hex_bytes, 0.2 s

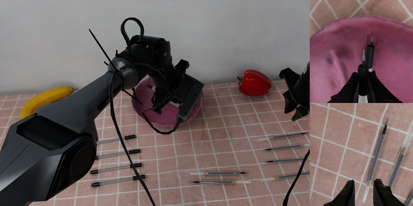R 290 463 406, 3 98 21, 37 18 -91, 17. L 29 482 490, 26 90 34, -54 43 -72, 9. Camera 557, -5 71 70, 100 7 0

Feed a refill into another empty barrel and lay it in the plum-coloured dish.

85F8178487957CB8AAD2F7F082186F7E082D84DF35
